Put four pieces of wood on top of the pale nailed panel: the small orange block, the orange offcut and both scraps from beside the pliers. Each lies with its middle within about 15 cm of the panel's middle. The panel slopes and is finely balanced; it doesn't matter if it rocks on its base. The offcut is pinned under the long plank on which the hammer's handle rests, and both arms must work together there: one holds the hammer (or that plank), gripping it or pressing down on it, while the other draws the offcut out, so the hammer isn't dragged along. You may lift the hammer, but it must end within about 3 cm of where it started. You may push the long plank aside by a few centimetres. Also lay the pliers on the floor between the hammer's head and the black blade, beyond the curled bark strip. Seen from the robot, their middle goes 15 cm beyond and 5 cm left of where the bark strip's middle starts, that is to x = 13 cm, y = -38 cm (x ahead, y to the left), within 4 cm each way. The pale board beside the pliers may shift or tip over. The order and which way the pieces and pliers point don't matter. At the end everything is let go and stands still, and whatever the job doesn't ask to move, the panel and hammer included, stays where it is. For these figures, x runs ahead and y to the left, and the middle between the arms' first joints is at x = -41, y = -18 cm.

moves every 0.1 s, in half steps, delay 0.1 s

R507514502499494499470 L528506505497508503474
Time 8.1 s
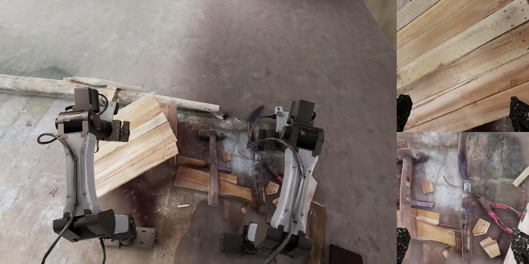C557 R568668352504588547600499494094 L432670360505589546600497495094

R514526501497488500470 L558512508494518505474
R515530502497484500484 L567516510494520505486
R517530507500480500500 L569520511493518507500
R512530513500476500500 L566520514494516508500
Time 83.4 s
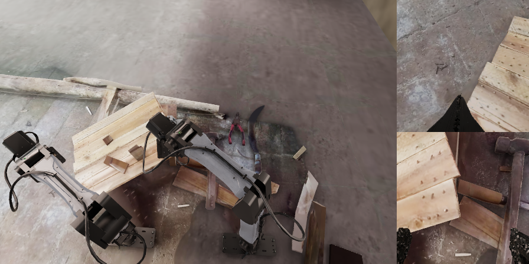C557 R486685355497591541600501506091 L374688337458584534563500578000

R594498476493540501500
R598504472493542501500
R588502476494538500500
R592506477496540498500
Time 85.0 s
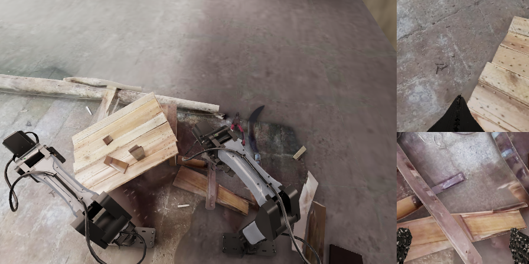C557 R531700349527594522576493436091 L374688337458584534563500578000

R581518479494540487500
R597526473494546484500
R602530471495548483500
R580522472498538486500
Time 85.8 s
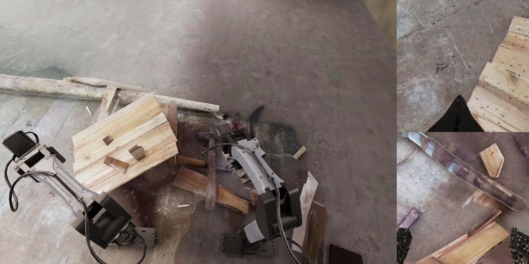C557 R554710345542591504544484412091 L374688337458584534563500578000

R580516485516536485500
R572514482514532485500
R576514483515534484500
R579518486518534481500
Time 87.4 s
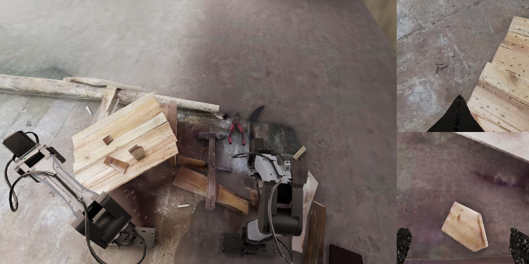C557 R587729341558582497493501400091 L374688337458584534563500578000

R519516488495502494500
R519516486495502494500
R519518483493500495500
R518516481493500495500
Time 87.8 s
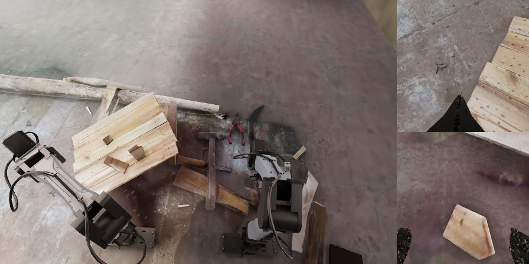C557 R588731341558581497492502400091 L374688337458584534563500578000

R515510484493500495500
R512506484493500495500
R510504484493500495500
R510502481490500495500
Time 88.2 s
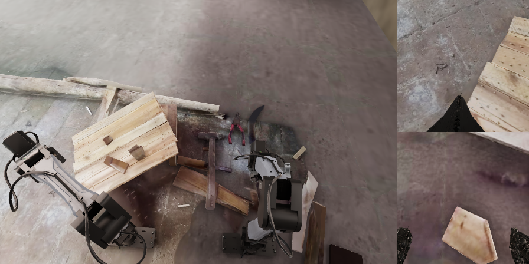C557 R589733341558581498492503400091 L374688337458584534563500578000

R510502481490500495500
R510502481490500495500
R510500481490500495500
R511500482492500494500
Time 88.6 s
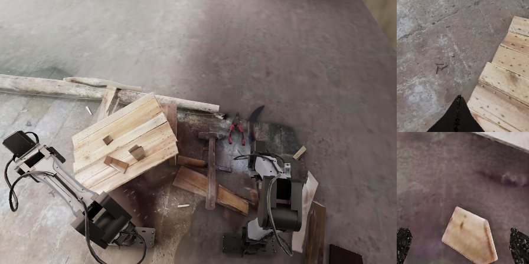C557 R589733341558581498492503400091 L374688337458584534563500578000

R510500481492500494500
R510500481493500495500
R510500481492500497500
R510500481492500497500
R510500481492500497500
R510500481492500497500
R510500481492500497500
R508500482492500497500
R505498488495498497500
R503498492
R502498493
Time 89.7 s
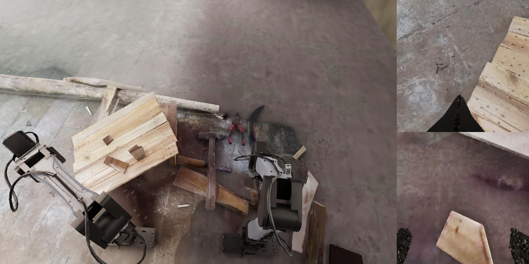C557 R590734340559580496492501400091 L374688337458584534563500578000

R502496493
R502496496
R502496496
R502496496
R502496496
R502496496
R503494497
R501494499
R504500499
R504506499
R506508500
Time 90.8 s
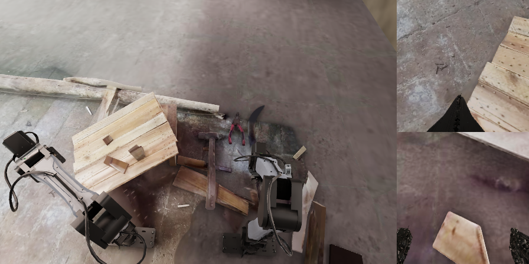C557 R590734339560580495493500400091 L374688337458584534563500578000

R505512503501502499500
R507514505
R507516505
R505518503
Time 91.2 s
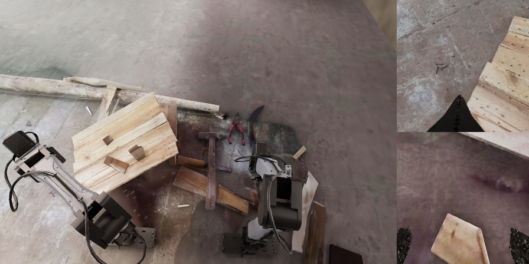C557 R591735339560580495492500400091 L374688337458584534563500578000

R504518504
R503520503
R503522503
R501522504
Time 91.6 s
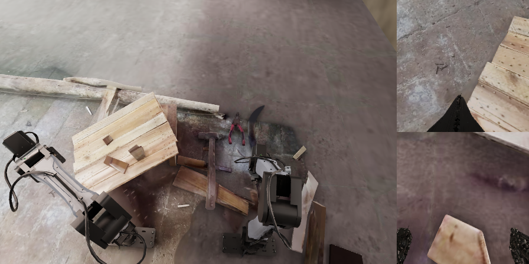C557 R591738339560580495492500400091 L374688337458584534563500578000

R501520504
R501520504
R501514504
R501514504
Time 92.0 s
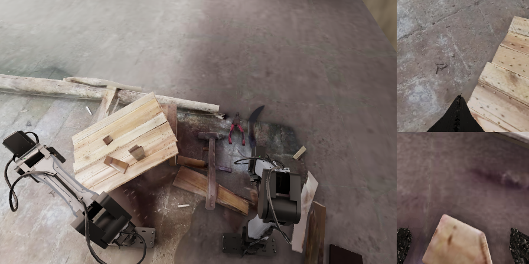C557 R591741339560580495492499400091 L374688337458584534563500578000

R501516504
R500518503
R501520501
R497520500
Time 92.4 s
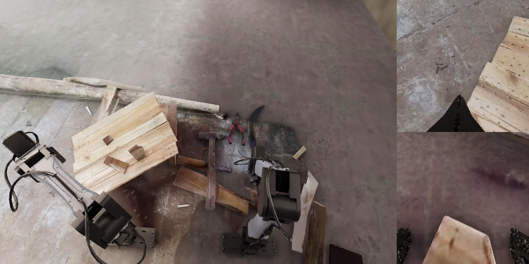C557 R592742339561579495492500400091 L374688337458584534563500578000

R500500500500500500500
R500500500500500500500
hold
hold
R500500500500500500460
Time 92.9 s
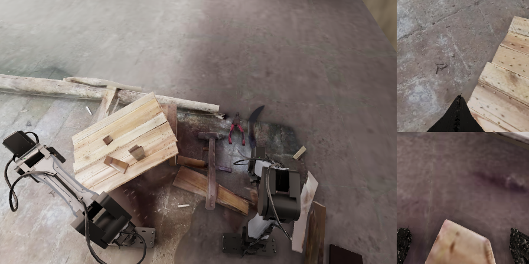C557 R592742340562578495492500400091 L374688337458584534563500578000

R500500500500500500460
R499502499500500500460
R499502501501500501460
R499500501501500501460
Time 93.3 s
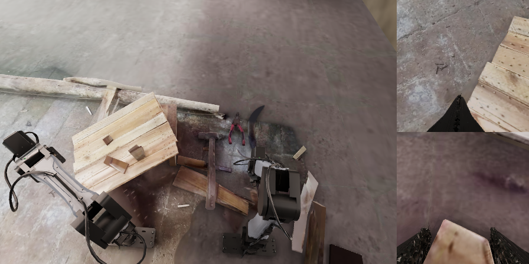C557 R592742339563578495492500400056 L374688337458584534563500578000

R499502501501500501460
R500464500500498503490
R501428501498496504490
R484396509494484508490
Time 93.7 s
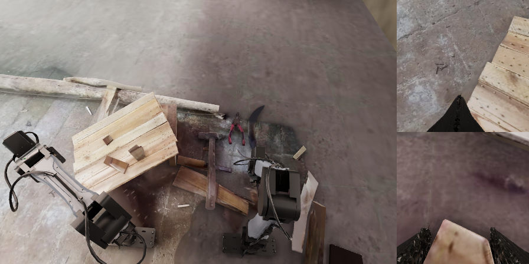C557 R592741339562578495492499400056 L374688337458584534563500578000

R466378519491474514490
R440402516483466520490
R417432509476460524490
R421462501476466524490
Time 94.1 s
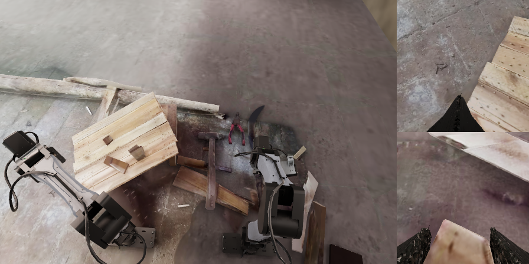C557 R589723344561579502503500400056 L374688337458584534563500578000

R419468502477466523490
R417464509482466524490
R421464514485468522490
R417464515486468523490
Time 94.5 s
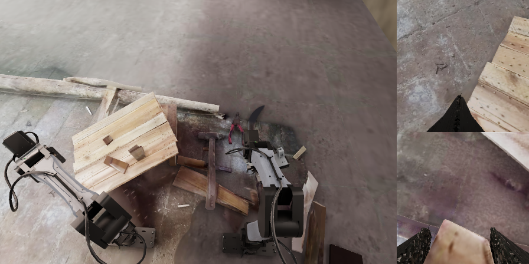C557 R578719347554584504521491403056 L374688337458584534563500578000

R414466512485466522490
R419470511485468519490
R417470512485466519490
R414470512482464519490
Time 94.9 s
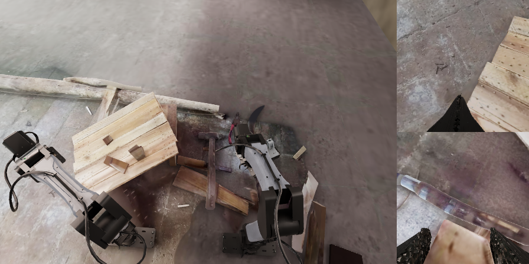C557 R567713351548587510538490408056 L374688337458584534563500578000

R419472511483466517490
R416472513485464519490
R413470510485462519490
R420472509486464518490
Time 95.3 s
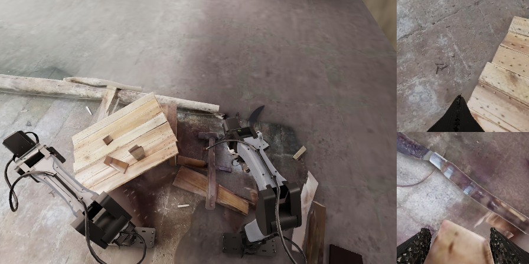C557 R556708355541590514554489417056 L374688337458584534563500578000

R416470510488462516490
R413470510486460515490
R419472511488464513490
R414470512489462515490
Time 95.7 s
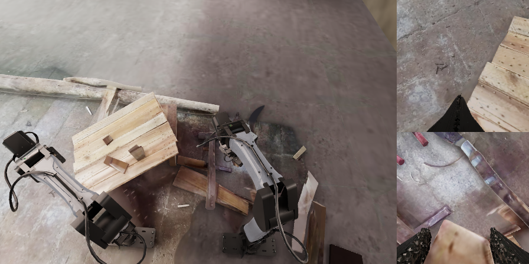C557 R544703359533592519569490429056 L374688337458584534563500578000

R413468510489460515490
R419470511491464514490
R416470510492462512490
R413470510492460512490
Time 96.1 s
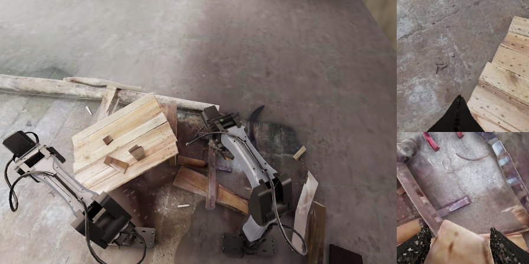C557 R533698363526594524581492442056 L374688337458584534563500578000

R417472509492462512490
R413470510494460511490
R413470510494458511490
R417472509494460511490
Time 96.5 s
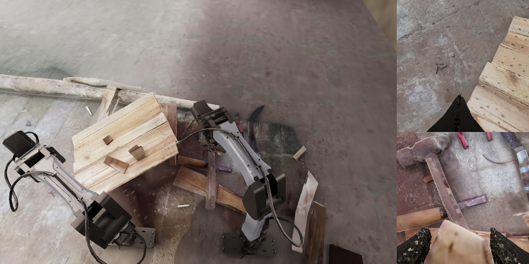C557 R522694366519594528591494458056 L374688337458584534563500578000

R414470509495458510490
R410470510497456508490
R414472509497460508490
R410476510497458508490
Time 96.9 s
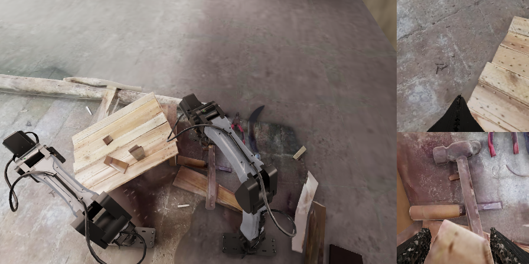C557 R510688370512594533597496476056 L374688337458584534563500578000

R410476510498456507490
R416480508498460507490
R409486509501458507490
R404490510501456507490
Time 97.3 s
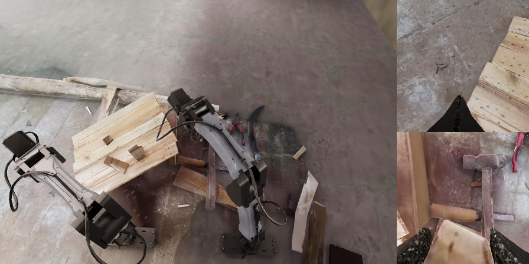C557 R499685374505593537600497494056 L374688337458584534563500578000

R410494510501460507490
R404498513506458510490
R400502517512456511490
R411498514512462513490
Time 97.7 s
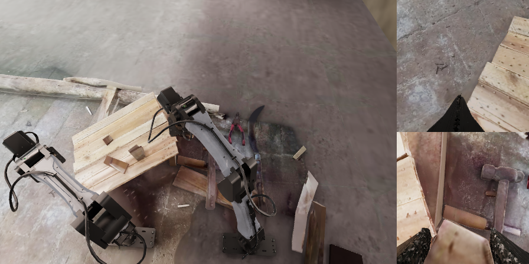C557 R489684376500592539599495512056 L374688337458584534563500578000

R398500524519460515490
R389504531523458517490
R402506528520464517490
R395506529519462515490
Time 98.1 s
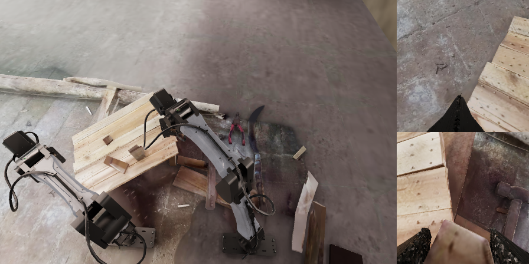C557 R480685378492589546596494528056 L374688337458584534563500578000

R387504533520460514490
R389504531519462512490
R379502532525458516490
R375492533530456519490
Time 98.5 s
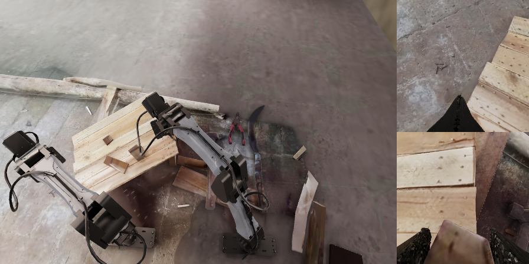C557 R470690381486586549590490542056 L374688337458584534563500578000

R392484529527464521490
R389498529526462517490
R386512528525462513490
R394516525522464510490
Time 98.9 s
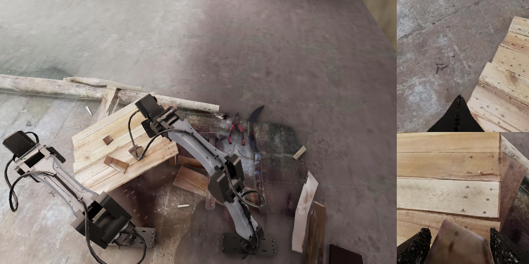C557 R460689385476579557583486553056 L374688337458584534563500578000

R403526517515468508490
R414524512511472506490
R424520511509476508490
R429512510508478509490
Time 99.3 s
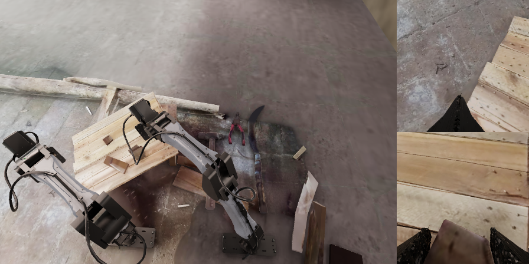C557 R452697388474578557576480562056 L374688337458584534563500578000

R432496507508480512490
R437488505505484514490
R443488502502486514490
R449496497498488510490
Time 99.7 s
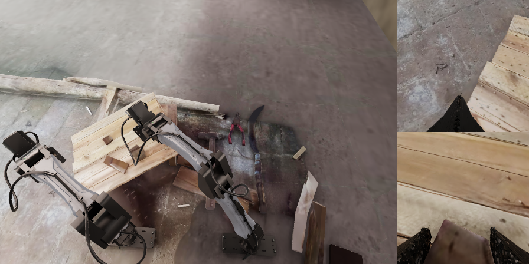C557 R450701390474578557573477565056 L374688337458584534563500578000

R454504493495490507490
R460512488493490504490
R464516484490490504490
R467510484491490505490
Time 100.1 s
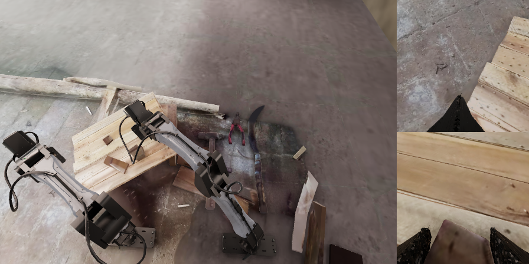C557 R448702391474578557572477565056 L374688337458584534563500578000

R467504484493490507490
R467500484494490508490
R465498485495490510490
R465500485496490511490
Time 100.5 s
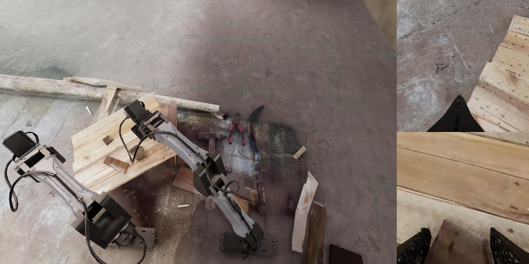C557 R448703391476580555572476566056 L374688337458584534563500578000

R465500488496490511490
R465500488496490511490
R465500488496490511490
R465500488496490511490
R465500488496492511490
R468500488498492510490
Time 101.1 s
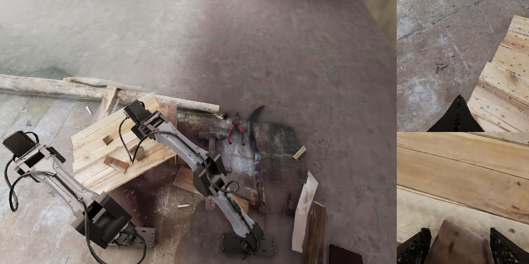C557 R447703390475580554571477566056 L374688337458584534563500578000

R472498493499494508490
R476498497501496507490
R480498499501496507490
R482496500501498507490
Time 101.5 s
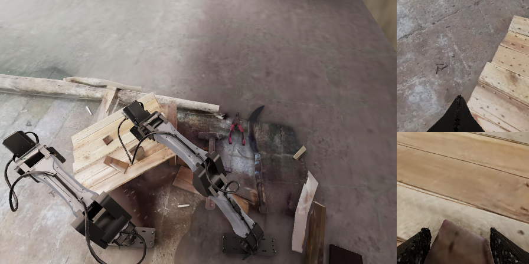C557 R446703389473580553570479568056 L374688337458584534563500578000

R482498500501498507490
R482496500501498507490
R482498500501498507490
R482498500501498507490
R482498500501498507490
R482498500501498507490
R482498500501498507490
R482498500502498506490
R484498500
R491500502
R494500502
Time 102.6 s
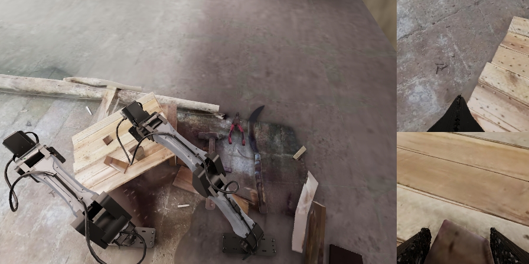C557 R444703388471580553570480569056 L374688337458584534563500578000

R498498504
R498498504
R498498504500500503523
R498498504499500501523
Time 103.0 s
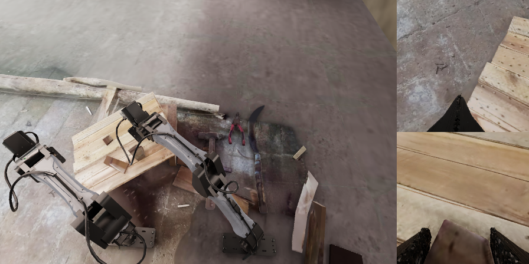C557 R444703388471579553570480569057 L374688337458584534563500578000

R498498504499500501520
R501498504
R504498502
R506496500
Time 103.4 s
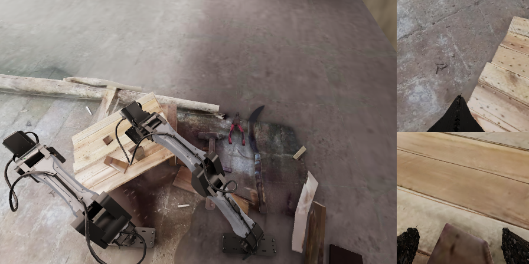C557 R443703389470579553569480569077 L374688337458584534563500578000

R512468492505502506500
R518440484512500511500
R528406475516500515500
R533362468519500518500
R530332471520500520500
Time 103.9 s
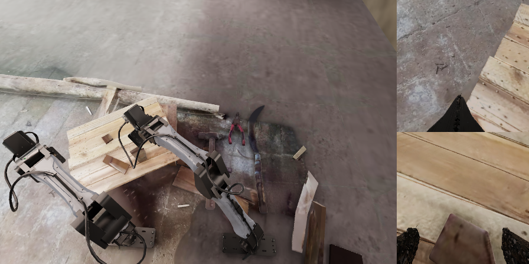C557 R446704386470580552569480569077 L374688337458584534563500578000

R521358479517500517500
R530378473512500511500
R540392467503500503500
R549386459
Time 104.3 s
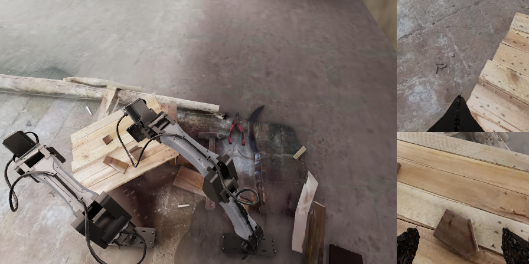C557 R448689383464574557570481569077 L374688337458584534563500578000

R552376456
R557392455503502500500
R549424462
R540442470
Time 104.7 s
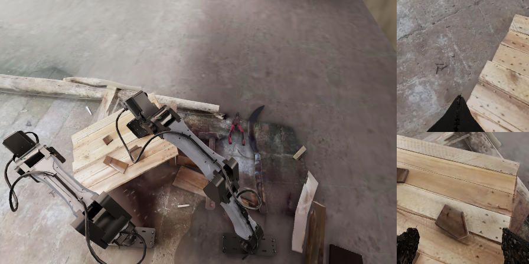C557 R451677380464573557570481569077 L374688337458584534563500578000

R533452476
R528452480
R525450483
R524448484505502503500
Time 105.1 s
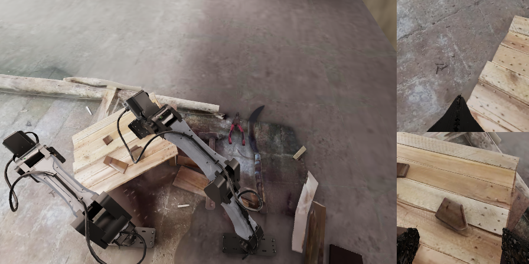C557 R452677379465575556570481569077 L374688337458584534563500578000

R524448484507502505500
R524448484507502505500
R522448486507502505500
R522450486505502503500
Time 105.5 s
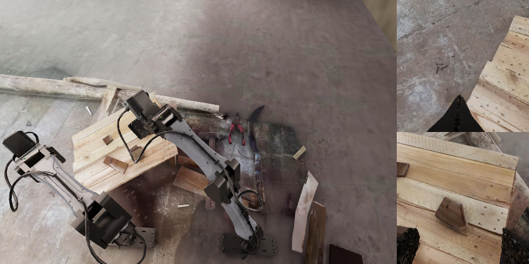C557 R453676379465575556570481569077 L374688337458584534563500578000

R522452486505502503500
R522452486505502503500
R521454487505502503500
R522454486505502503500
R522452486505502503500
R521454487505500503500
R521454487505502503500
R522454486505502503500
R522452486505500503500
R521454487505502503500
R521454487505502503500
R521454487505502503500
R522454486505502503500
R522454486505502503500
R521454487505502503500
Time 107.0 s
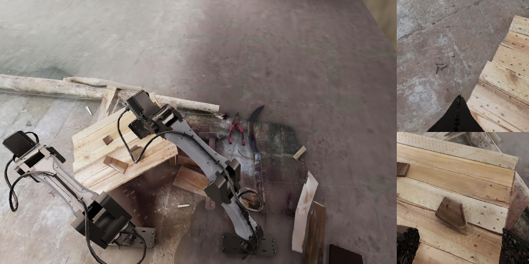C557 R453676378465575556570481569077 L374688337458584534563500578000

R519458488505502503500
R518462490
R518462490
R518462490
R518462490505502503500
R518462490
R518462490
R516464491
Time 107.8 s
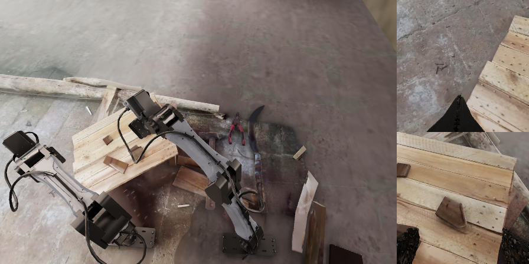C557 R453675378465574557570481569077 L374688337458584534563500578000

R516466491
R516466491
R516466491
R516466491
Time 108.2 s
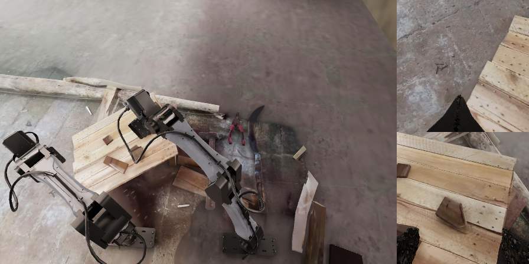C557 R453674378464574557570481569077 L374688337458584534563500578000

R516466491
